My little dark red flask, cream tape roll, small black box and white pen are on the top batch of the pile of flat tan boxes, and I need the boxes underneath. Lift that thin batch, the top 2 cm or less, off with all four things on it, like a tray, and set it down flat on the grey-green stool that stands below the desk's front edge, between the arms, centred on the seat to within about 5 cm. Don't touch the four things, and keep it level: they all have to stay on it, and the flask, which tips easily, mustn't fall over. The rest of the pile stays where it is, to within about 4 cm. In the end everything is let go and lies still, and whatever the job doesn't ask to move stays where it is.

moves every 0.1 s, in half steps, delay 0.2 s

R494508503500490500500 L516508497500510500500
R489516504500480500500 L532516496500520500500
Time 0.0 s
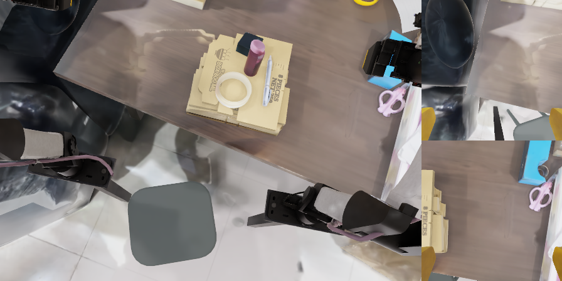C573 R602642330512588546598498479094 L426643365509588547599498485094

R477532508500460500500 L566532492500540502500
R468540514502442500500 L591536488504556501500
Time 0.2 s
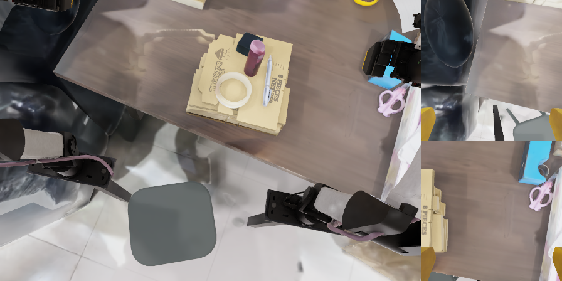C573 R602643330511588545598498480094 L427644365509589545599498484094

R460550515502426500500 L614546479504574499500
R454554516504414499500 L622550476506582499500
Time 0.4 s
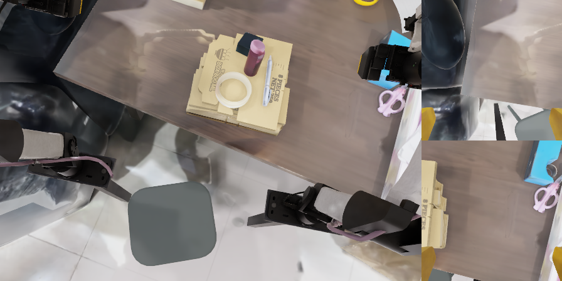C573 R600647331507589544599498490094 L432648365513590543597499474094

R450560517506406501500 L625556473506588499500
R451566519506404501500 L623560474506592499500
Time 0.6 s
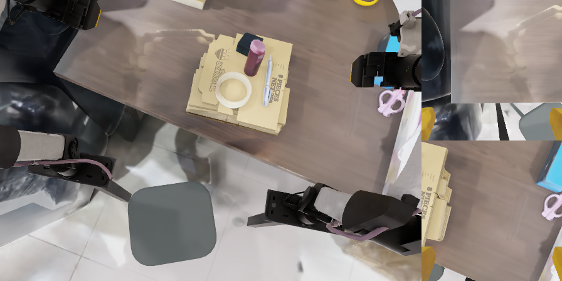C573 R597652331498590543600498507094 L441653364520590539590499457094

R455574520506402501500 L617564475506592497500
R455576520507402503500 L616572477502594498500
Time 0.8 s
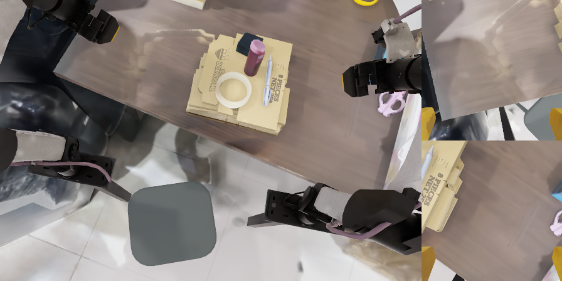C573 R594658332488590541596499529094 L451659362528590534578499438094

R457576518507400503500 L611582476500594498500
R457578518509400503500 L609582476500596498500
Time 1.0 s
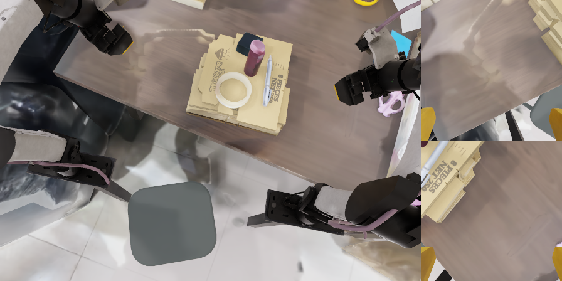C573 R591665332478591536586501550094 L461665361535590527562500421094

R457580518509400503500 L601582476502596498500
R454584516509400504500 L599584476501596496500
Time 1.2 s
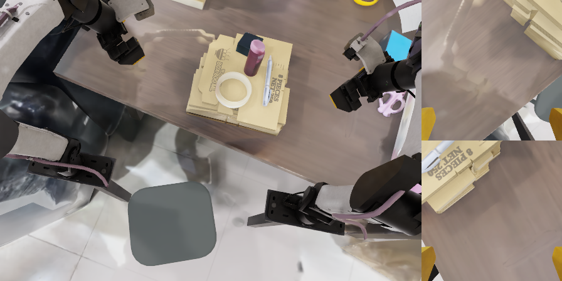C573 R589672333470591528573503569094 L469673359539590517542499409094

R460578513509408504500 L585578476501588496500
R465572510511416504500 L575570478501582494500
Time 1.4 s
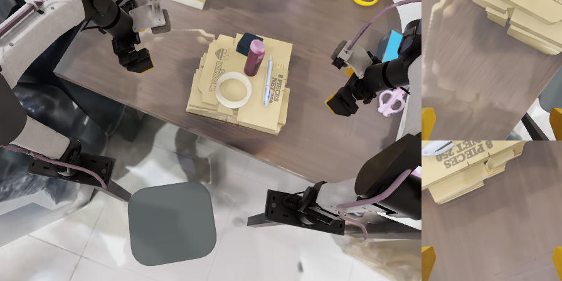C573 R587679334463591519554504584094 L477680358541591507520498402094

R473550509511436504500 L558544485503564491500
R479536508509450504500 L548522495506550489500
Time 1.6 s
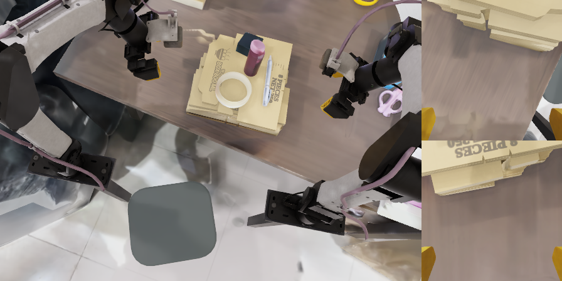C573 R585686334459591510534505594094 L483688356540592496499496400094

R485520507507470505500 L537496503508532486500
R489510506507482503500 L530482509507520484500
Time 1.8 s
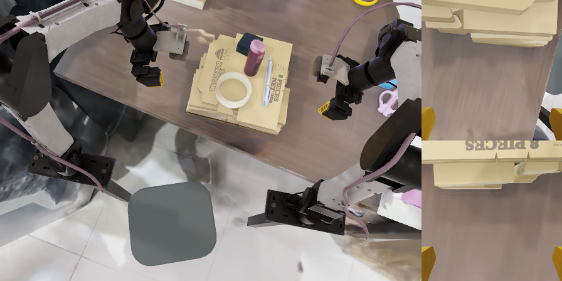C573 R583690334457590504519504598094 L486694353537592487484493402094

R491502506507490503500 L526478509508512486500
R491500506505492503500 L526480509506508487500
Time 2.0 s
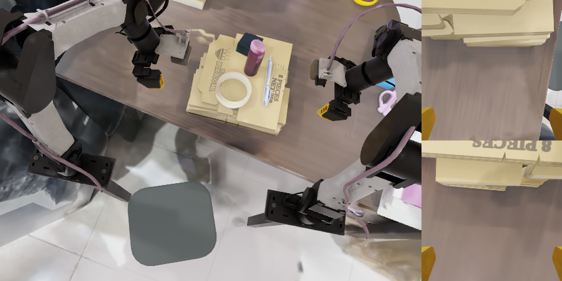C573 R583692334456590502513504599094 L487696353537592486478494403094

R491500504503494504500 L524480510504506487500
R491500504 L524480508504506489500
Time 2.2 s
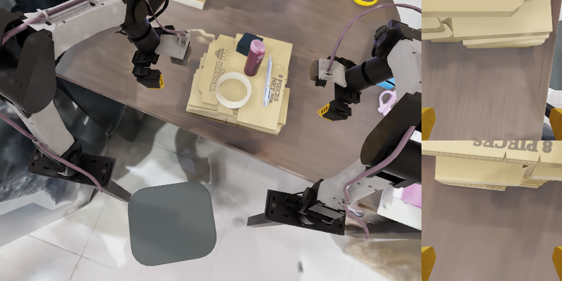C573 R583692334456590502510503599094 L487695353537592486475495403094

R491500504 L519484507503506491500
R492500503 L513492504501504494500
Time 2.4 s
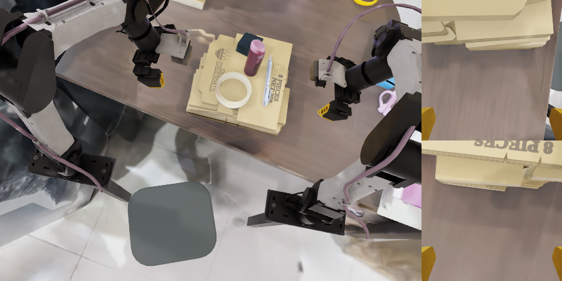C573 R583692334456590502509502600094 L488695353539591486474496403094

R494500503 L506498501
hold
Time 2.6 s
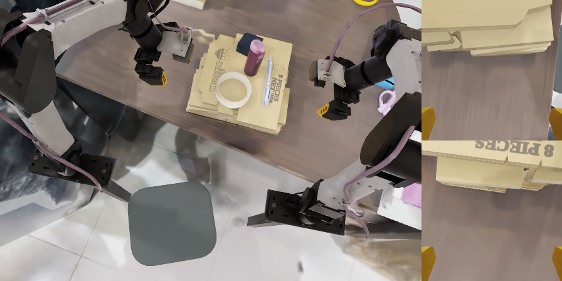C573 R582692335455589502508502600094 L490693354541590487473498404094

hold
hold
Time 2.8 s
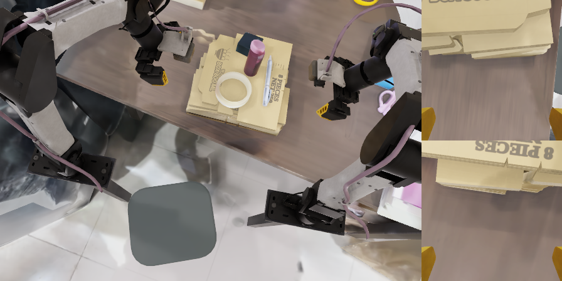C573 R582692335455589502508502600094 L490693354542590486472498404094

hold
hold
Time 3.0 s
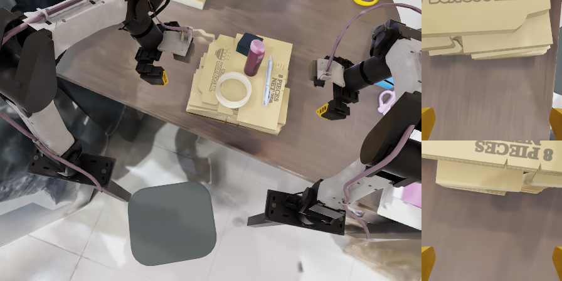C573 R582692335454589502508502600094 L490693354542590486472498404094

L497500496
L497500492500496502500
R500500500500498498500 L496500491
L494500487
L490500488
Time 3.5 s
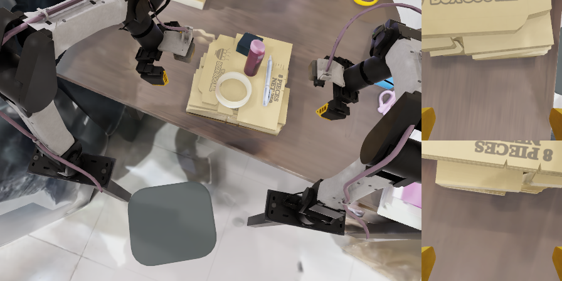C573 R582692335454589502508502600094 L491693354542590486472499404094

L490500490
L490500490
